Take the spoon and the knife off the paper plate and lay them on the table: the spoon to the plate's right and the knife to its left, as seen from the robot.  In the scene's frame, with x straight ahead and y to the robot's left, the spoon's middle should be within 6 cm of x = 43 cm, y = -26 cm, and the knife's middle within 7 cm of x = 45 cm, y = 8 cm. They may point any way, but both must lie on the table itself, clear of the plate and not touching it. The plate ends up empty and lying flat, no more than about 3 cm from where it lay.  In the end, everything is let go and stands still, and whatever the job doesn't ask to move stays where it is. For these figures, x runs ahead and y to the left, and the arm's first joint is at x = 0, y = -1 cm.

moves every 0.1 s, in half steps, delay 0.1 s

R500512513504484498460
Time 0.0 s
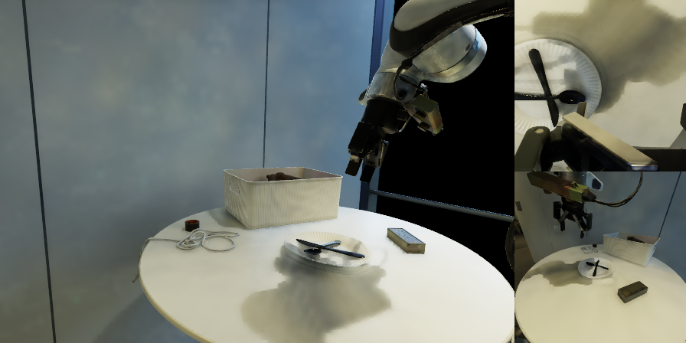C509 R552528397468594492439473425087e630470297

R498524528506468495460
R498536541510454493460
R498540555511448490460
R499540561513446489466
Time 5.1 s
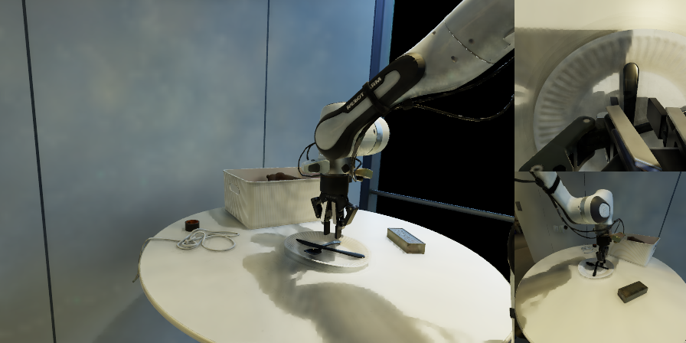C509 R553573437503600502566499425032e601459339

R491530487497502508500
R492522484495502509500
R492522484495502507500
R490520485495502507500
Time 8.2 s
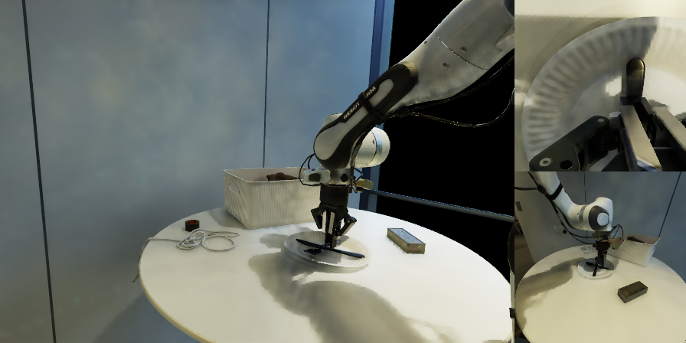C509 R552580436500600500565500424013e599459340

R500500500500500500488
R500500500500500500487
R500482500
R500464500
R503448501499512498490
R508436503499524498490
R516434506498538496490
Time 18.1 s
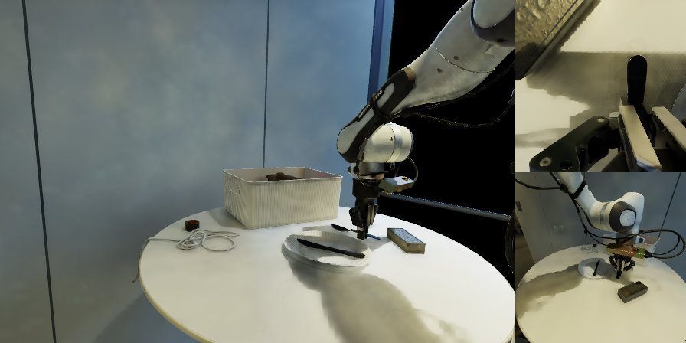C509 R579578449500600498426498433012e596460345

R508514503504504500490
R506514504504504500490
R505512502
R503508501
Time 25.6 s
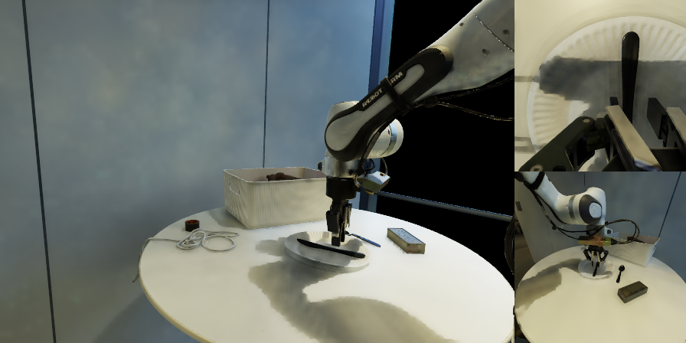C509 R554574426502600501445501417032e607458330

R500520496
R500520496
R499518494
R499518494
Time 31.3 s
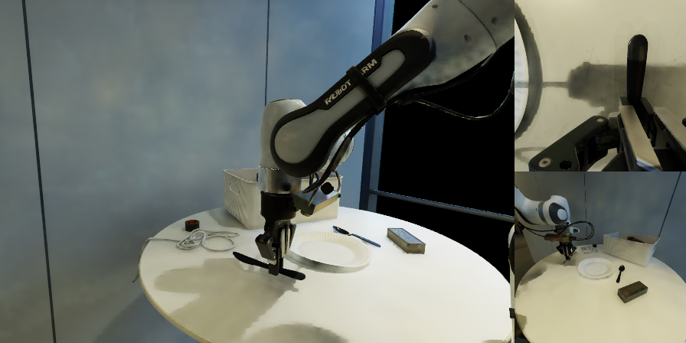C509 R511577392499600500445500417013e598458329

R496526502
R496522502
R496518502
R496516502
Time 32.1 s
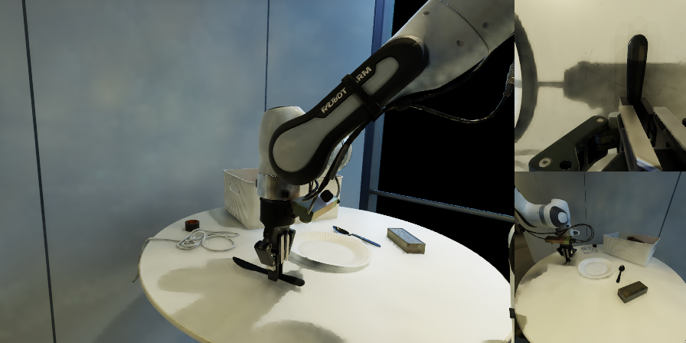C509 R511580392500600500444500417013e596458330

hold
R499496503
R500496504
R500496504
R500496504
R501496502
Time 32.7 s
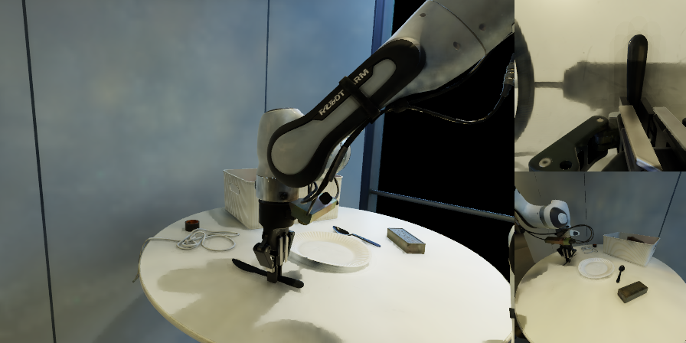C509 R510581392500600500444500417013e595458331

hold
hold
hold
R502500499499500498518
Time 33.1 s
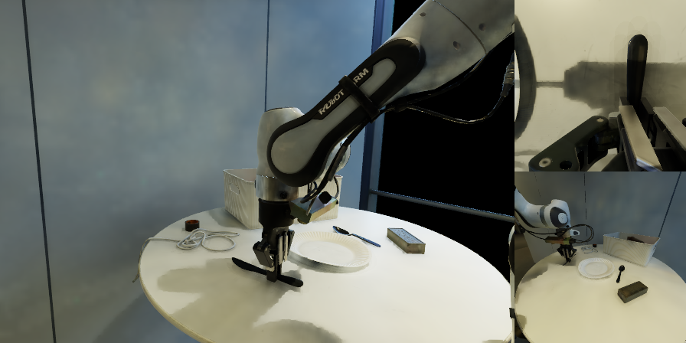C509 R510580392500600500444500417013e595458331

R502498499499500498518
R502498499499500498518
R502496499499500498510
R504480498
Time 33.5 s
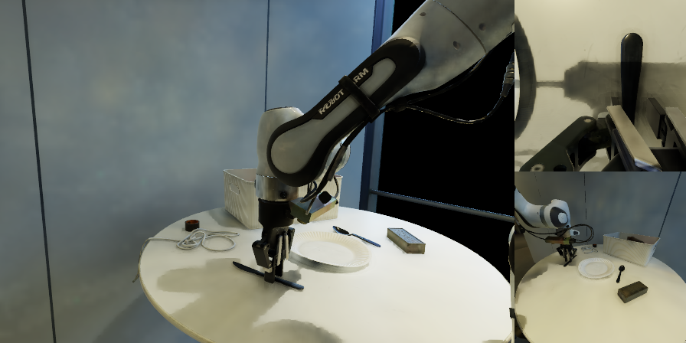C509 R510580392500600500444500417031e595458331

R502464499
R502434499
R504406498
R505382497
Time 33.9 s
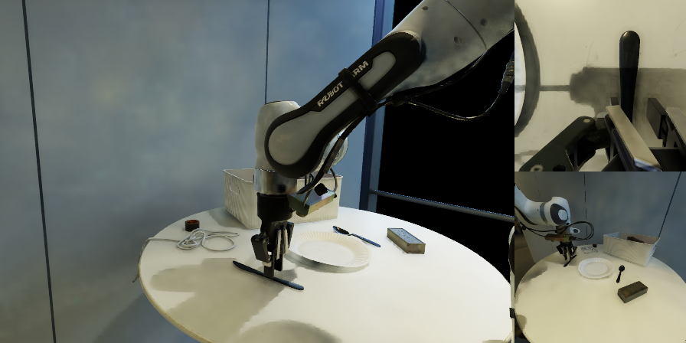C509 R510576392501600500444500417032e597458330

R507368496
R509378496
R509392496
R509432496
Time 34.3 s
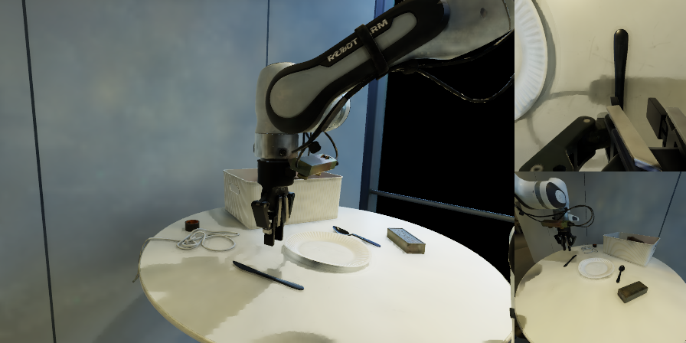C509 R509558392500600500444500417032e603458326

R507466496
R505492497
R505502497
R504504500
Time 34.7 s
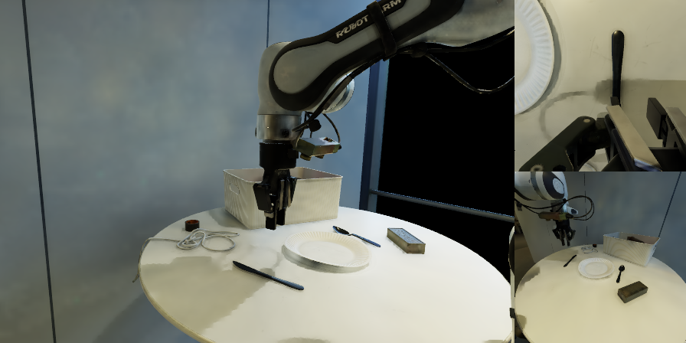C509 R510551392500600500444500417032e606458325

hold
hold
hold
hold
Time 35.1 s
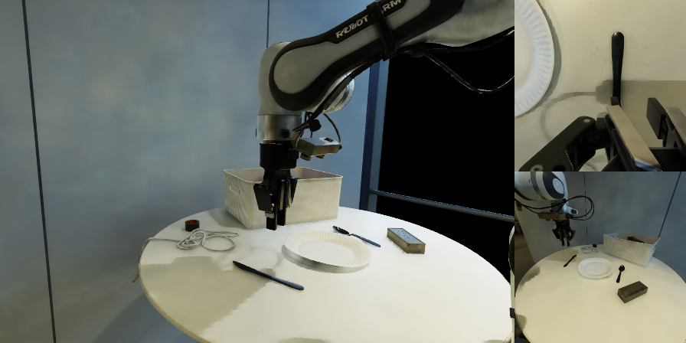C509 R510551392500600500444500417032e606458325

hold
hold
hold
hold
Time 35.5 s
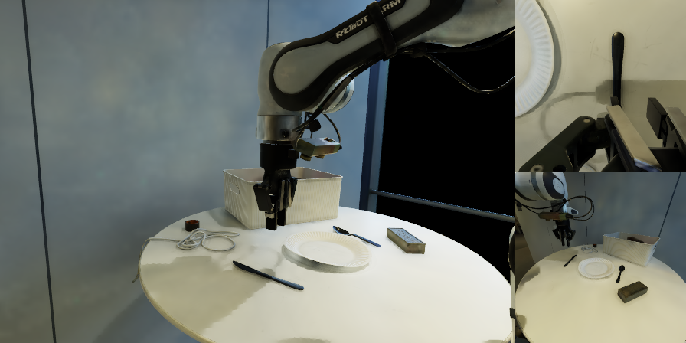C509 R510551392501600500443500418032e606458325

hold
hold
hold
hold
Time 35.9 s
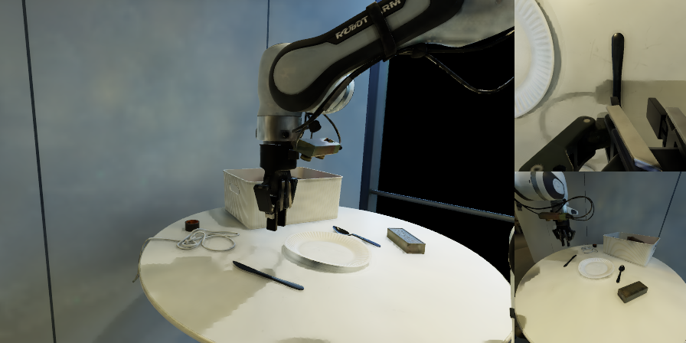C509 R510552392501600499443500418032e606458325

done
